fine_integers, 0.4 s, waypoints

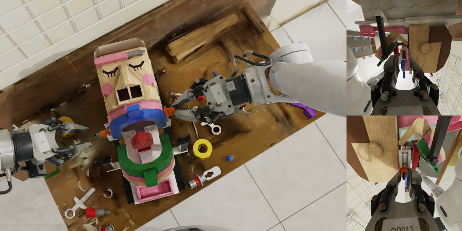R 416 -67 219, 0 97 -23, -100 0 0, 13. L 413 125 190, 1 -91 -42, 100 1 1, 27. Camera 175 1 1114, 25 -6 -97, -25 -97 0
41624,-6701,21902,-13749,13811,10880,1309,41327,12507,18969,15203,15146,-9559,2703

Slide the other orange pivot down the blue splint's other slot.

41397,-6738,20763,-13919,13930,10820,0,41288,12542,18935,15150,15088,-9531,2820
